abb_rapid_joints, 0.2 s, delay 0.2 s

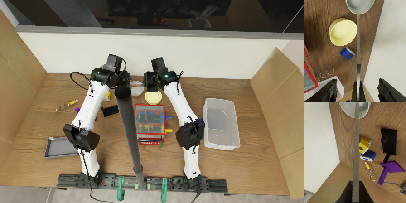R joints 24 119 130 -60 -21 108, 466 18 280, 40 56 -72, -85 -6 -52, 4. L joints -16 109 125 -70 12 -107, 444 90 306, 49 -34 -80, 87 7 50, 44. Camera -112 -36 1008, 54 0 -84, 3 -100 2
T_ROB_R: MoveAbsJ [23.9,119.5,129.7,-59.6,-20.7,107.7], vmax, fine, tool0;
T_ROB_R: g_MoveTo 4.4;
T_ROB_L: MoveAbsJ [-16.1,109.2,125.3,-70.1,12.1,-107.4], vmax, fine, tool0;
T_ROB_L: g_MoveTo 44.2;

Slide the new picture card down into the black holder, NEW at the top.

T_ROB_R: g_MoveTo 0.0;
T_ROB_L: MoveAbsJ [-16.1,109.4,121.9,-65.5,13.7,-107.1], vmax, fine, tool0;
T_ROB_L: g_MoveTo 44.9;
